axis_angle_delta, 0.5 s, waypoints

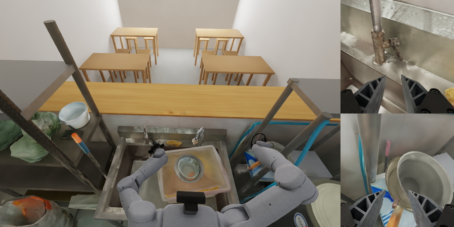R 496 -575 500, 48 -51 -71, -49 -83 27, 35. L 614 244 307, 75 36 -56, 49 -86 10, 24. Camera -112 74 1457, 70 3 -71, 4 -100 0

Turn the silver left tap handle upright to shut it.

right position: 0.0 0.0 0.0; gripper: 3.6
left position: 3.1 1.0 -1.3; rotation: 0.02 0.26 0.97 0.3; gripper: 0.2
